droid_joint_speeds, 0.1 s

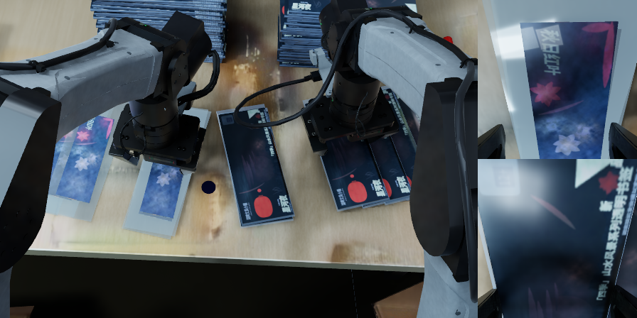R joints 10 121 88 -57 7 -6, 392 -185 29, 2 -12 -99, 26 -96 12, 75. L joints -24 118 83 -55 -1 -15, 345 83 24, -1 2 -100, -16 -99 -2, 71. Camera -1 -7 714, 46 -3 -89, 3 -100 5

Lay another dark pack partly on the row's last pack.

[0.00, 0.02, -0.06, 0.07, 0.00, 0.00, 0.30, 0.00, 0.01, -0.04, 0.06, 0.00, 0.00, 0.28]
